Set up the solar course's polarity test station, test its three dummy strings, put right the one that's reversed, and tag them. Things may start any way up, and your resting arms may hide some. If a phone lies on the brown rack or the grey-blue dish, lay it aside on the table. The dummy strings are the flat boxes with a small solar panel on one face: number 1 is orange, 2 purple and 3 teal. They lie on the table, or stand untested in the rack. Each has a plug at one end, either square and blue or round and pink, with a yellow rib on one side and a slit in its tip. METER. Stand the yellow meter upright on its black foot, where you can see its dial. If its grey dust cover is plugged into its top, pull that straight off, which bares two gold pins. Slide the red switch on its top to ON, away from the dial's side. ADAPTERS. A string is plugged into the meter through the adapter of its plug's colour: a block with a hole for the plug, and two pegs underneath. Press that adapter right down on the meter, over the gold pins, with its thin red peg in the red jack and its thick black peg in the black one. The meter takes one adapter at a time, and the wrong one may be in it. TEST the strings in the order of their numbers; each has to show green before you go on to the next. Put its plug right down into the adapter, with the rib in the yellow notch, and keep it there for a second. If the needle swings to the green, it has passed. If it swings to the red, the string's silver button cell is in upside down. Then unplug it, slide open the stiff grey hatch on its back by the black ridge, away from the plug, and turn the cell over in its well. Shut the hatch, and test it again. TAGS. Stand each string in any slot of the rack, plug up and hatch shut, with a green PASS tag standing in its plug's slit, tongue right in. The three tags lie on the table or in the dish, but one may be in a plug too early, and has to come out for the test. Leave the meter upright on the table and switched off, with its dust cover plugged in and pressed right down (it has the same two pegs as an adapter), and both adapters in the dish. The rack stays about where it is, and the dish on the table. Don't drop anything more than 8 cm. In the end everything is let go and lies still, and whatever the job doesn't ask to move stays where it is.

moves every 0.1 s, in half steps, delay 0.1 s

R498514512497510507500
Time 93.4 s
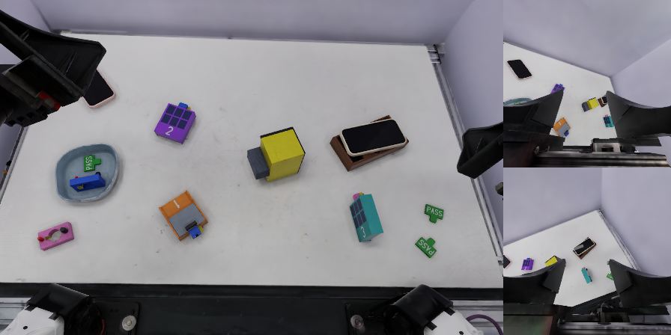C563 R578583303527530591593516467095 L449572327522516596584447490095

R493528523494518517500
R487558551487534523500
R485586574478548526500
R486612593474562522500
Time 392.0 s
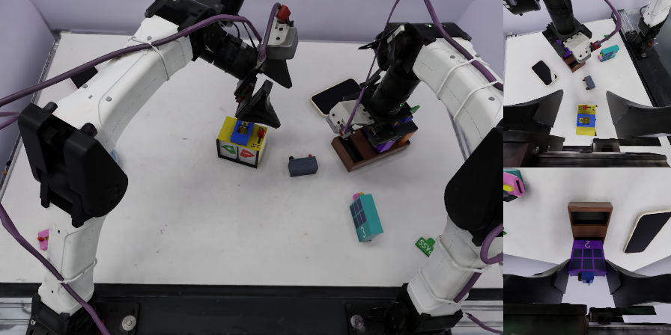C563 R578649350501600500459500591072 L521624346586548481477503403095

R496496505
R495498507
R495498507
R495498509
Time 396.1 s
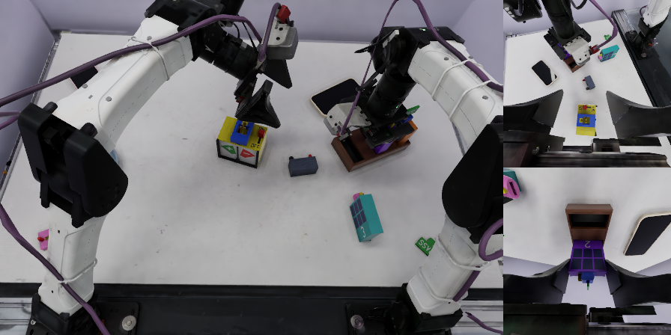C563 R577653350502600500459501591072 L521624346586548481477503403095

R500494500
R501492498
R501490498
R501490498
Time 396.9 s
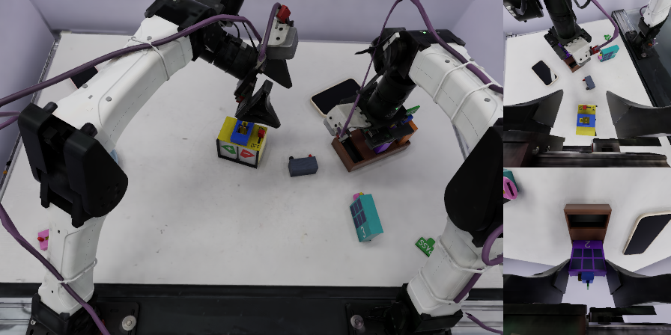C563 R577653350501600502459499591072 L521624346586548481477503403095

hold
R499508502
R500514506500498500490
R500522506
R500530506
R498534506
R499534504497500501490
R499526504
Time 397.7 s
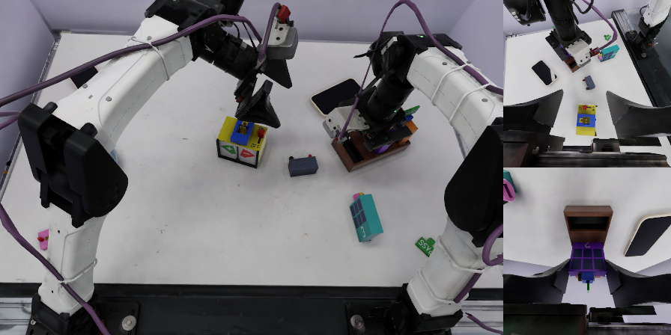C563 R577655350501600502459499591072 L521624346586548481477503403095

R499520504
R500520504
R500520504
R500520504
R499520504
R499520502
R500516500
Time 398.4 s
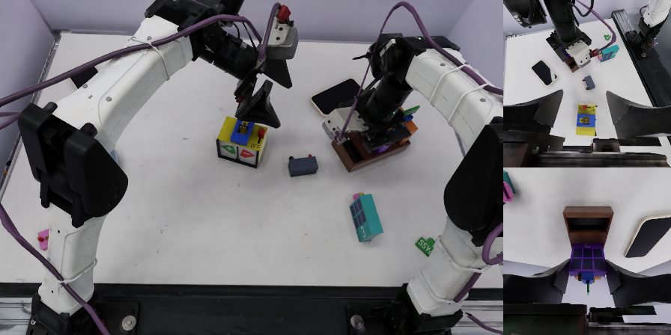C563 R577656350501600501459499591072 L521624346586548481477503403095

R500508500
hold
hold
hold
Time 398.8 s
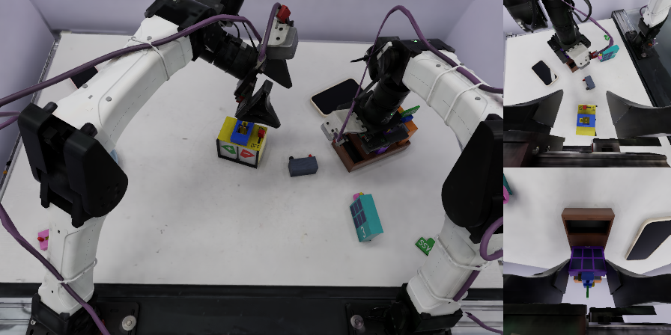C563 R577658350502600501459500591072 L521624346586548481477503403095

L486506503488486508500
L473510505477474517500
R497496501502498501524 L444518502460454528495
R497496501502498501524 L419520504449438534495
R498496499502500501523 L396524504440424540491
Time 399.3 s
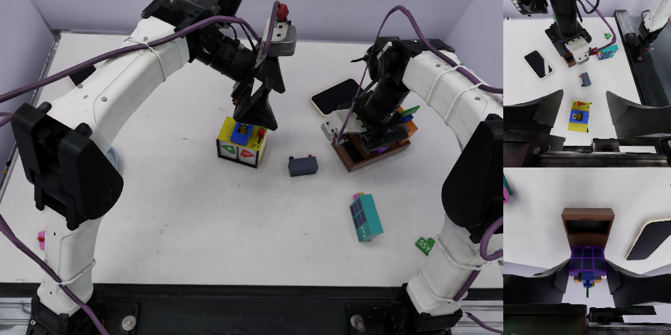C563 R577658350502600501459500591082 L517626344584552484488489401092

R500496500 L388522507438416541494
R500498496498500499500 L386526507436412540490
R501498492 L386534502433410537493
R500484487496500500500 L386540498432408534490
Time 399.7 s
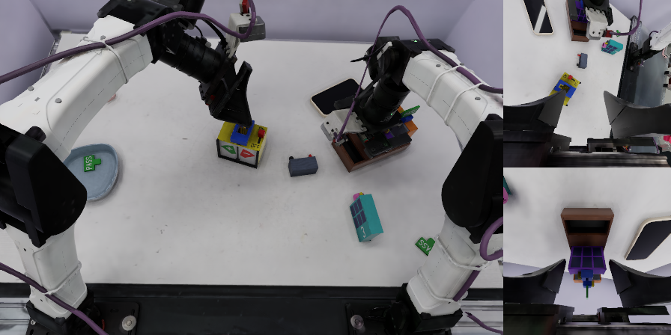C563 R577658350501600501459500591095 L500628344576565497528462412081

R502472484494500500500 L384544495432406534494
R502452484 L384542495432404532490
R501434492 L383542493435404531493
R499430504504500500500 L382544490436402529491
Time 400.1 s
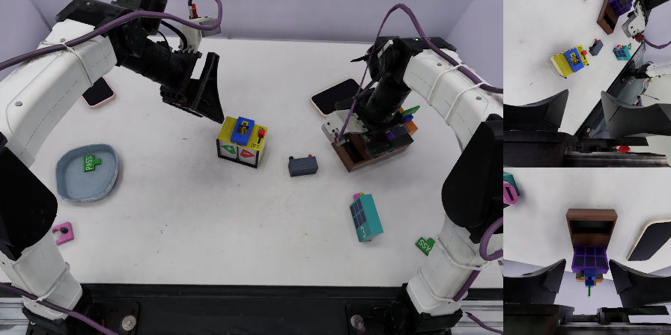C563 R577656349502600498459502591095 L483632343565576506567446448070

R499438508506500500500 L381544487436400527500
R500458500 L381544487439398526491
R501468498 L381546487441396525494
R501474496 L379548487444396524492
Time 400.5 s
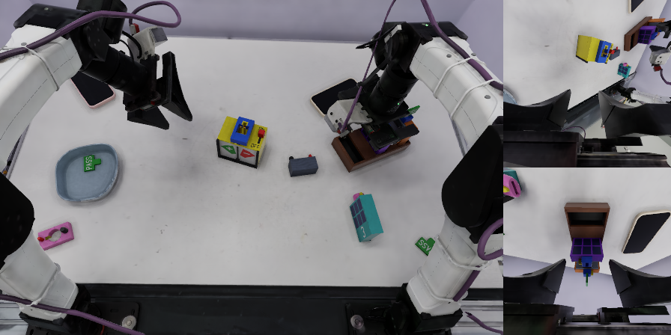C563 R577650351501600500459500591095 L466636343552585511585448501060

R501476496 L380550485446394525500
R501476498 L380552485449394523492
R501476498 L378552484450392524494
R500478500 L378554484453392523500
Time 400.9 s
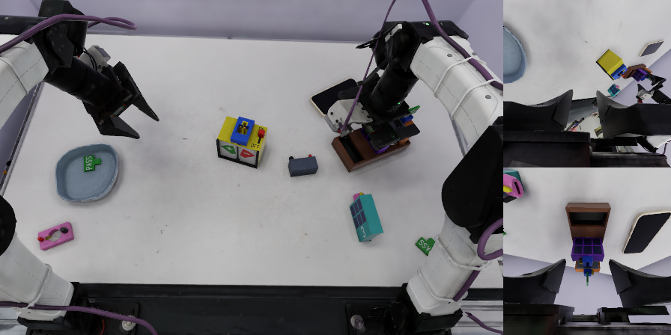C563 R577650350501600500459501591095 L449641343538592512575462554051

R500482500 L376556483455390524500
R500486500 L375560481457390524500
R500492500 L374564478459388525500
L377568480463394525500
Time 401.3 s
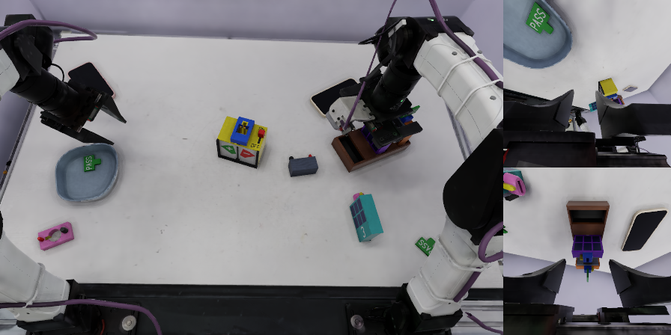C563 R577647350501600501459500591095 L432647343525596511539480590049

L380574483466398523500
L397580485471414521500
L411588488473428520500
L440592484475454514500
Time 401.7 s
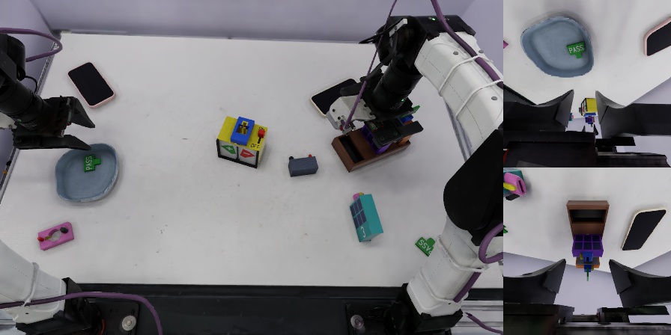C563 R577647350501600501459499591095 L416653342513599508495493600049

L461588479478472509500
L475568480481486506500
L483550483485492505500
L484540485487496506500
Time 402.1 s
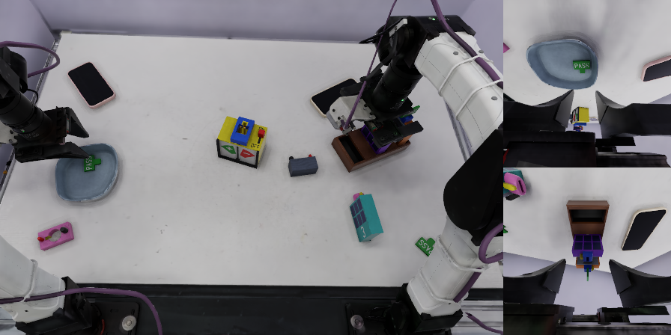C563 R577647350501600501459499591095 L411661341510599503481499598049

L487536484487496506500
L487536482487498506500
L487536482487498506500
L489532483488498504500
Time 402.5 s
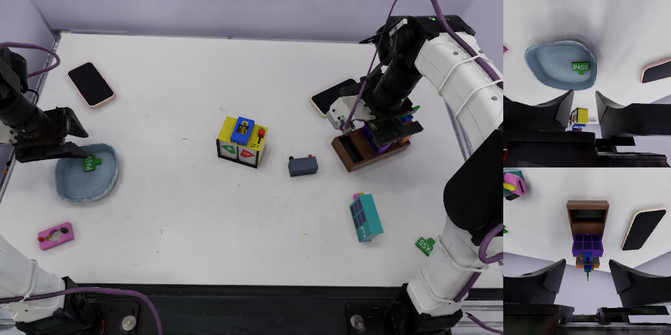C563 R577647350501600501459499591095 L411662342509600503480499598049

L492522488490498503500
L494508493
L497500497
hold
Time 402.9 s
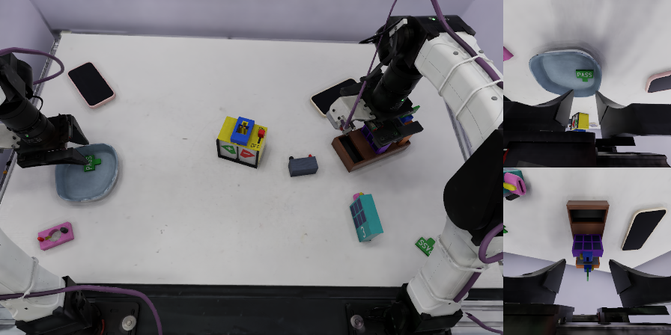C563 R577647350501600501459499591095 L409666340508600498479504598049

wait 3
L495510507503500503500
L489522513506500507500
L488536510505500508500
L488546508504500508500
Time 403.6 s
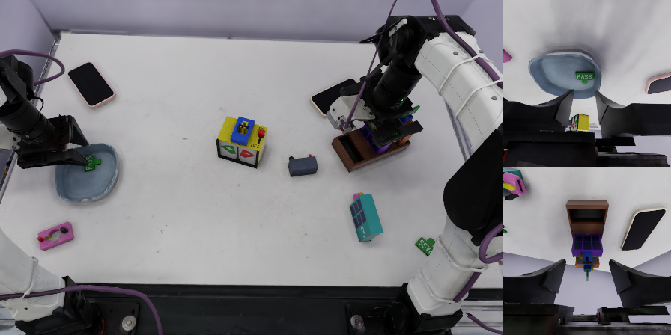C563 R577647350501600502459499591095 L409667340506600498479503598049

L492546505
L494544504
L497536501499500502500
L498530499
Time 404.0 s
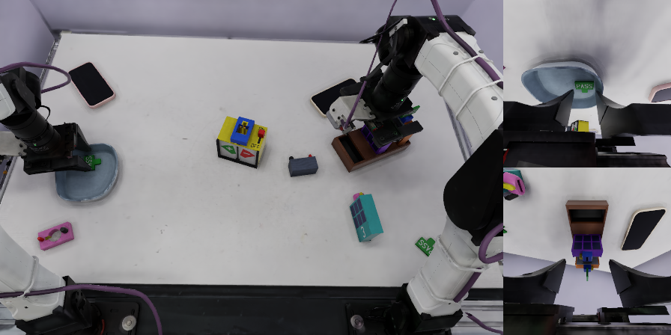C563 R577647350501600502459499591095 L408674339504600499479502598049

L497522501
L498514499
L499508504
L499506504
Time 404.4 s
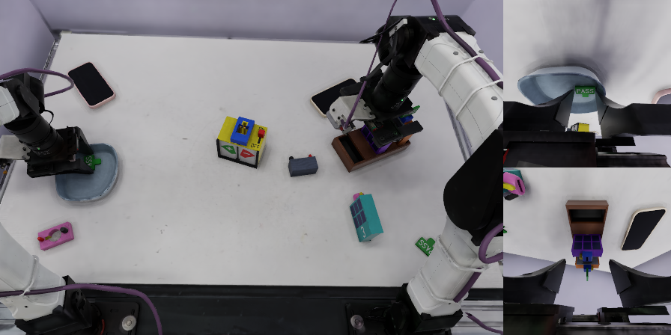C563 R577647350501600502459499591095 L408676339504600498479502598049

L499506502
L499506502
L499506502
L499504502
hold
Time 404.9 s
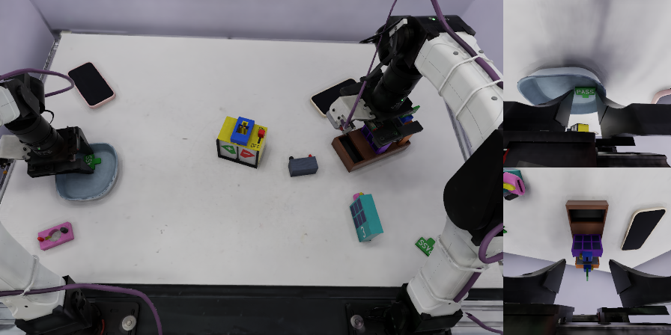C563 R577647350501600502459499591095 L408677339504600499479502598049

hold
L500500500498500499460
L500500500498500499460
L501500498498500499462
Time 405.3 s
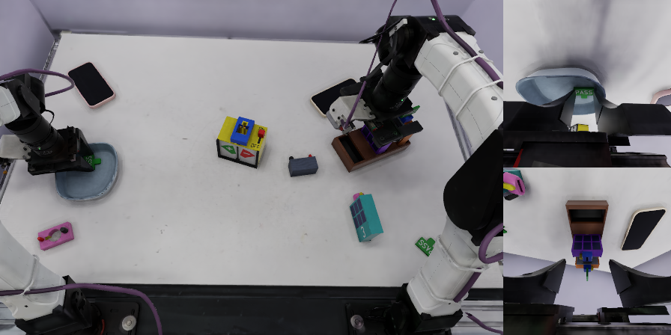C563 R577647350501600502459499591095 L407677340504600499479502598039

L500500500498500499462
L500500500498500499462
hold
hold
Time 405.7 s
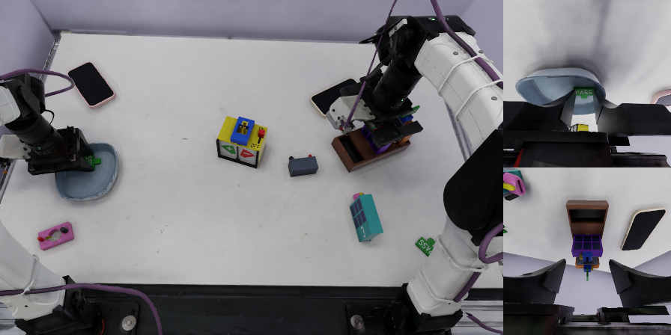C563 R577647350501600502459499591095 L407677340504600499479502598039

hold
hold
hold
hold
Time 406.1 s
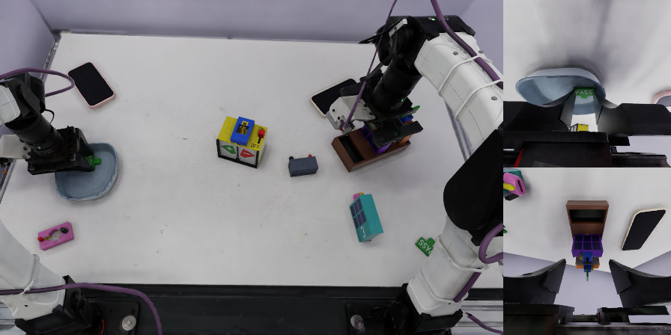C563 R577647350501600501459499591095 L407677340504600498479502598039

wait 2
R505490491499518504500 L502490494498500499490
R513478483498538510500 L504482491496502499490
R517454478500568517481 L505470487
R515430478504590525481 L505458487494500498490
R509408482507610533467 L503442493498502499490
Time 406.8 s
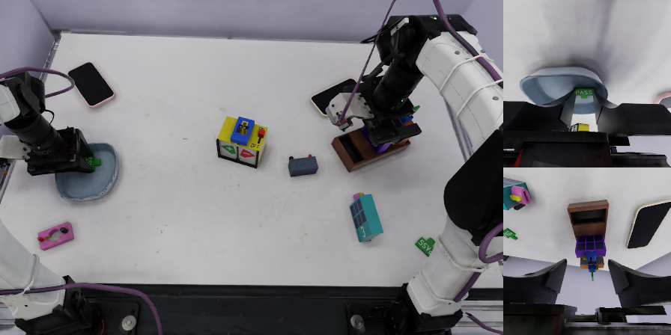C563 R578645348499600501474499596083 L408676338505600496479505598039

R497404480507620539480 L503428497501504498490
R470406476503624544474 L520410503511520498490
R450410475500624547487 L535396509518534496490
R424414474496624552473 L580384515534564494490
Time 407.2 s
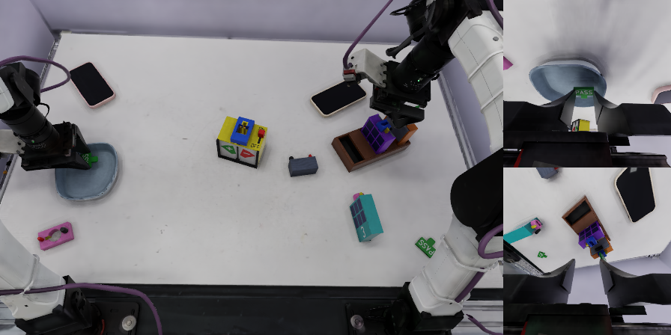C563 R577634347488599510527494596050 L408671338505600494481507598039

R407418474492624555481 L617376525547588490490
R384420478488620560479 L649386524555606491490
R366414486489616562491 L659398519555614489490
R349416493492604561494 L654416515557614491490
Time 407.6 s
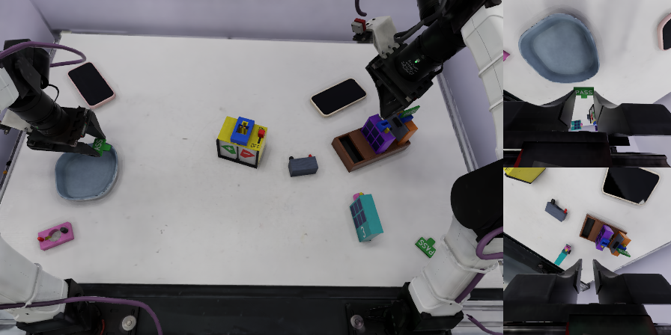C563 R565626344476596515575509566023 L423656341508599508518491598039

R341420496492596561500 L653430514556612493490
R356432502494576551500 L650436516560612495490
R371450501493562547500 L653434519563612496490
R406470501494540534500 L653432519569612494490
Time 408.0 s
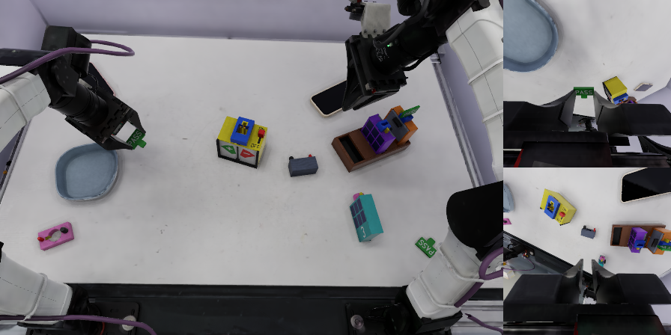C563 R543618342463590522591529531020 L446649342518596521564472572039

R432484500497524525500 L653430519572612495490
R459480506504514517500 L653428519575612494490
R475476510508508514500 L655426520577612493490
R485470511510504512500 L657424520581610490490
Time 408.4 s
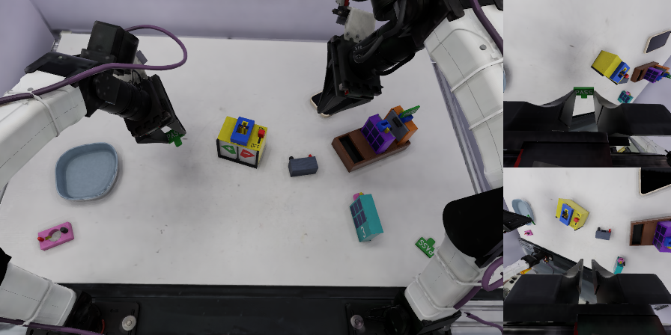C563 R533618341460589522591537517020 L467645342533590530589460522039

R488470510511502511500 L658420523583610488490
R489470511511502511500 L661418526587608485490
R489470511512500509500 L665418528589608484490
R490472509512500509500 L667418526592606481490
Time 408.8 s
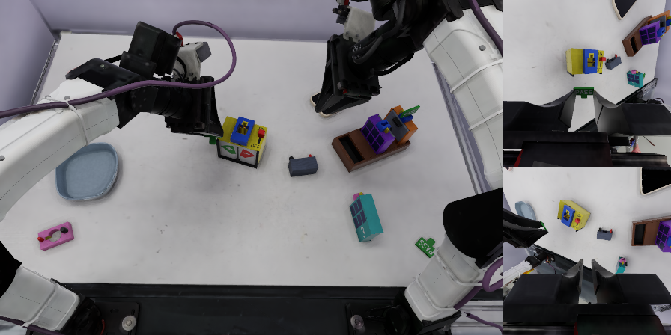C563 R533618341459588522591538515020 L488641342550580533585460466039

R493478508509500505500 L667416522593606479490
R495484507507500505500 L664416519592600477490
R498492506 L660414513591596474490
R500496504 L640420510581582473490
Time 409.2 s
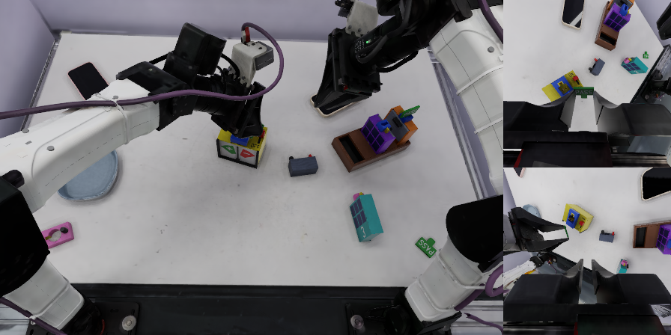C563 R531615342456586526590541517020 L509638344568568529557476422039

L624422506570572473490
L595428503555554474490
L574432502543540478490
R501504498 L550436497531528480490
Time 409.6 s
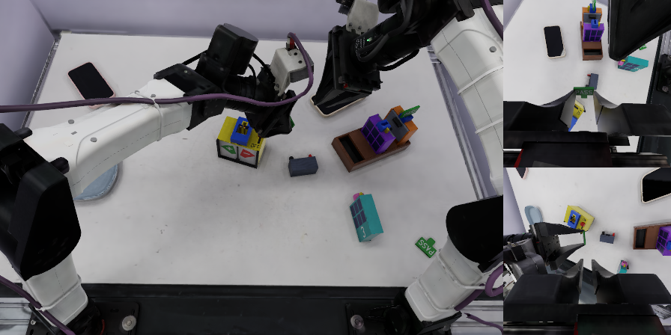C563 R531614342456585527590541517020 L524637346578558522531494405039

R501504498 L539436498524520481490
R501504498 L531438497522516481490
R503504499 L529440496520514482490
R503504499 L529442496518514481490
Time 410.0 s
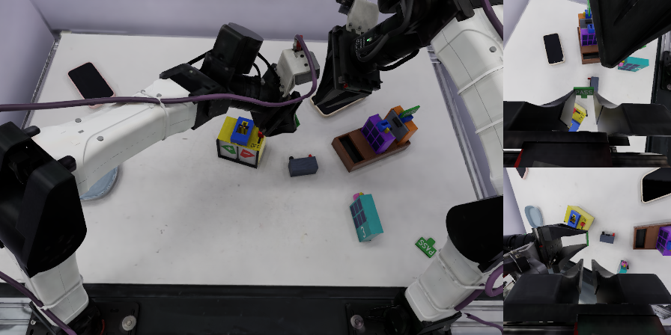C563 R531614342456585527589541517020 L526636346580556521527498404039

R501504498 L528444493517514483490
R501504498 L524448494515512484490
L518456496513508488490
R503504499 L510464497510504491490
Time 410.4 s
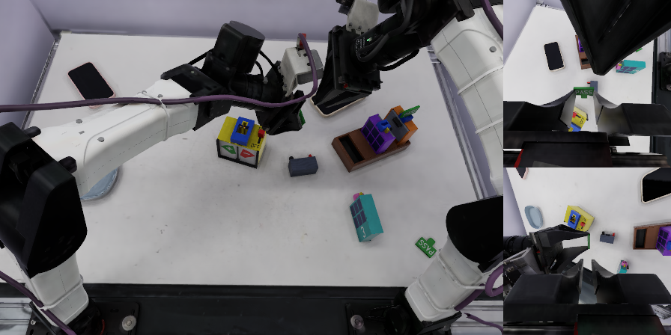C563 R531614342456585527589541517020 L529633345584552519522500403039

L502474501506502496490
L498480499
L496482500
L494490498
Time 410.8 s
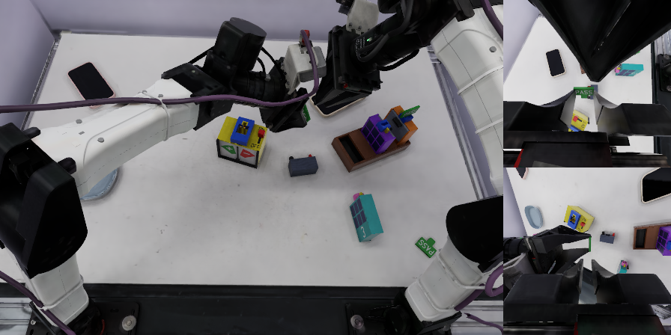C563 R531614342456585527589541517020 L531630346586548519520503402039

L493496497
L493502497
L494508498
L494512498
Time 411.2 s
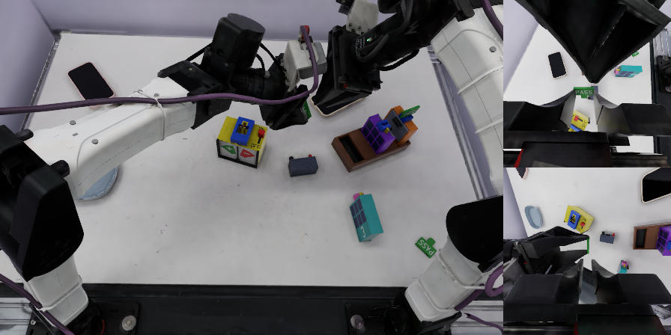C563 R531614342456585527589541517020 L530628346586547520520504402039

L496512499
L497510501
L497508501
L499506502
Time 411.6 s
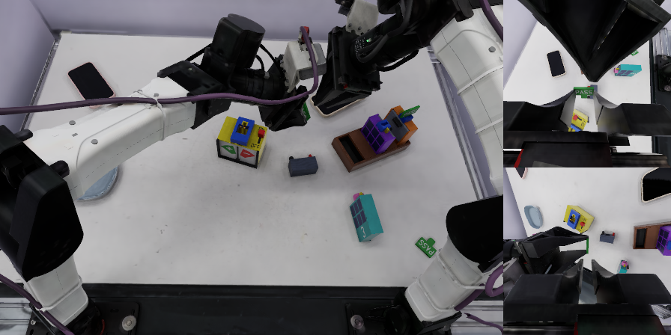C563 R531615342456586526590541517020 L530628345586548519520503402039

L499506502
L499504502
L499504502
L499504502
L499504502
L499504502
L502504501
L502504501
L499504502
L499504502
R489510511501502503500 L499504502
R481520523502502505500
R476530525502502505500 L500504500
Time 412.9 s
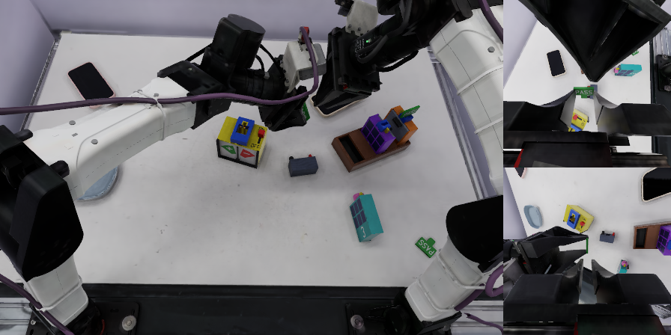C563 R531616342456586526590541517020 L530629345585548519520503402039

R474532531504502506500
R471532527505502504500
R471530526
R474528522503500503500
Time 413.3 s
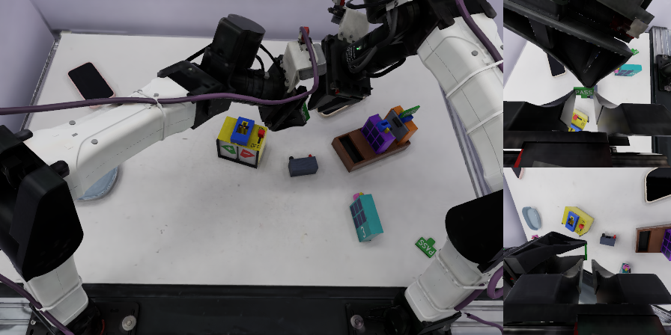C563 R529620344455586526589542516020 L530629345585548519520503402039

R478528518501500503500
R485520518
R488518515
R488512515
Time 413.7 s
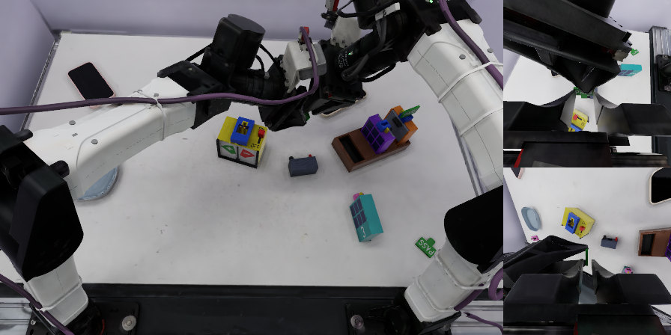C563 R527623344455585526589542517020 L530629345585548519520503402039

R489512513
R489510513
R491510512
R491510512
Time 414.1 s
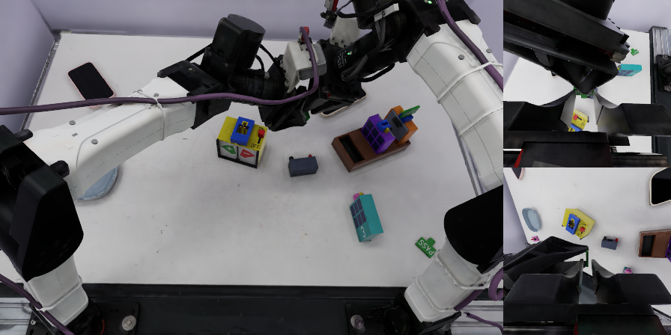C563 R527623345455585526589542517020 L530629345585548519520503402039

R495510509
R495508507
R499502504
R500498500500500500480
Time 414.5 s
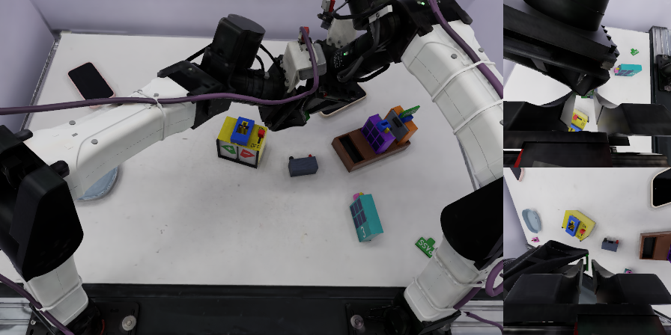C563 R526625346454585526589543516020 L530629345585548519520503402039

R500498500500500500480
R500498500500500500489
hold
hold
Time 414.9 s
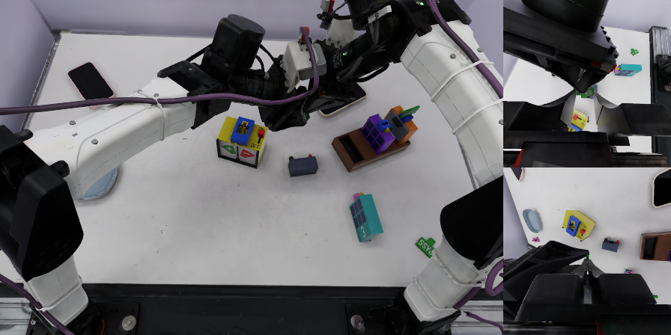C563 R526625346454585526589543516004 L530629345585548519520503402039

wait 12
L500502500500500500517
L500502500500500500517
L500502500500500500516
hold
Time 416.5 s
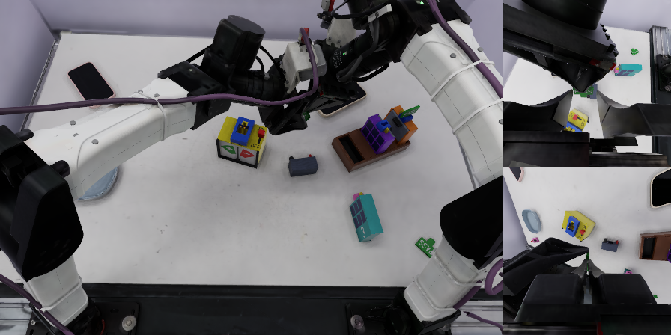C563 R526625346455585526589542516004 L530629345585548519520503402054

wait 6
L501500498
L487494495500502500500
L476490491
R501502496498502499497 L457480488
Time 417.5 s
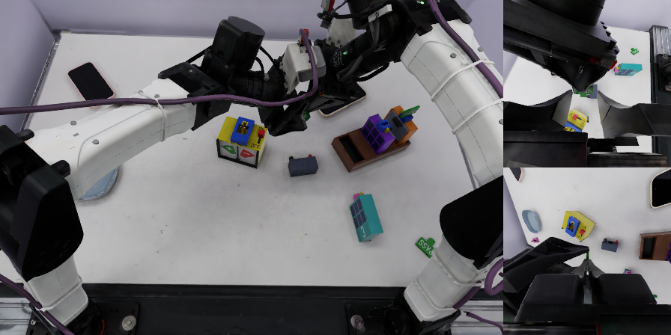C563 R526625346455585526589542516004 L530630345585549519520503402055

R505502493496504499497 L446466484
R523504496488520491497 L443448487
R540506496482534485497 L449438487507502494500
R573502506475558476497 L468450484504504495500
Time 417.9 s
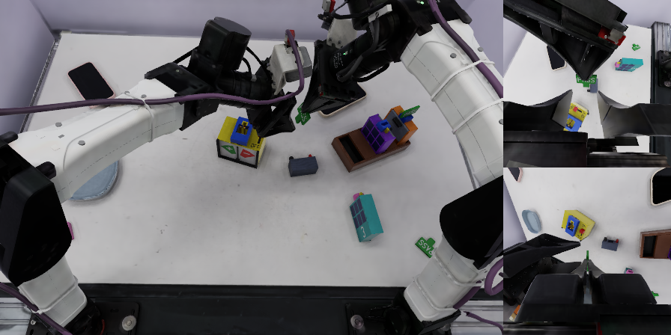C563 R527625346456586525590542512004 L523629345584550520522502403055

R597500515473576469497 L482470480
R626498522471594463497 L490482481500506500500
R648500521470606459497 L491486484
R656500518474610456497 L490486486
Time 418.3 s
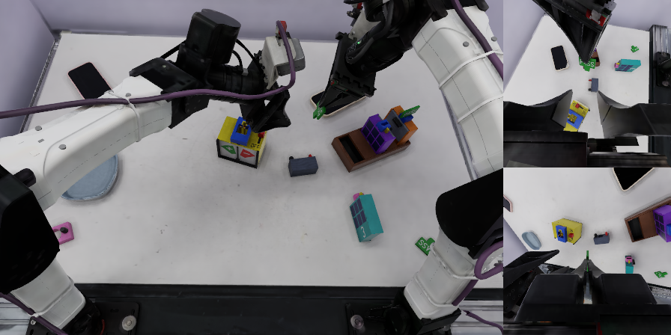C563 R537623349475593527592531479004 L521626345585549521523503403055

R659502515478612456497 L492484486
R660506513486610456497 L494484487
R663508516493610455497 L495482492
R652522516498596459497 L495486496
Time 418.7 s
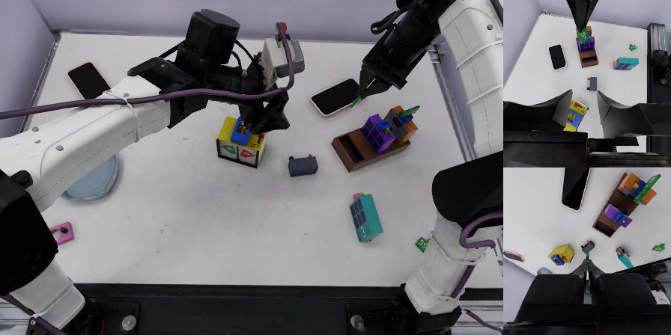C563 R558623355504597524573514433004 L521626343585549520521503402055

R639534518503584463497 L498494499
R600556507500556472497
R566570501497534480497 L501504503
R539558493499518485497 L501504503
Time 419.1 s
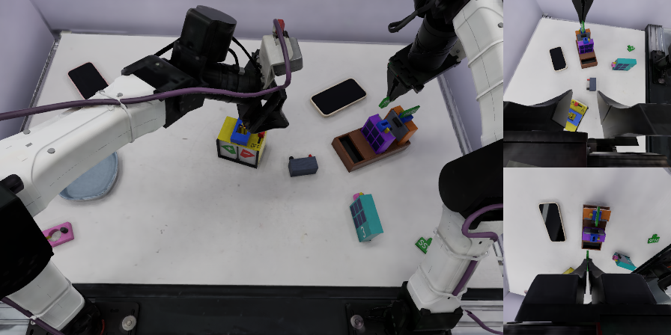C563 R575630358525596515546503411004 L520624343585548519520504402055

R525534490502510488497 L501504503
R524502494506508489497 L501504503
R524482498511506489497 L501504503
R524476498511504489497 L501504503
